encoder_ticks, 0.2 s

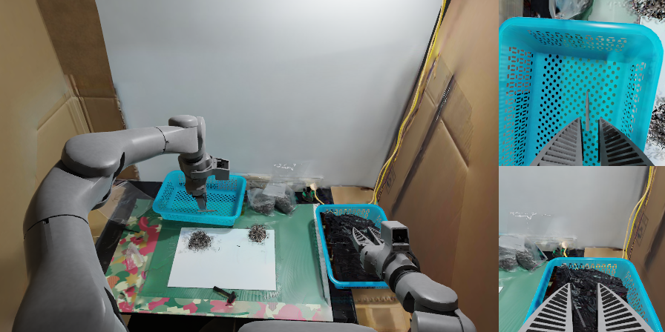R joints -111 2 4 -158 -11 -68 19, 495 -229 145, 88 9 -47, 9 -100 -1, 31. L joints -12 31 118 -68 -30 33 -54, 663 231 58, 18 0 -98, -98 -7 -18, 21. Camera -108 47 878, 76 4 -65, 5 -100 0
787,2073,2092,256,1919,1270,2264,31,1915,2404,3391,1280,1707,2422,1435,21

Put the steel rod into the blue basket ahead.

787,2073,2092,256,1919,1270,2264,32,1843,2448,3396,1185,1699,2472,1412,22
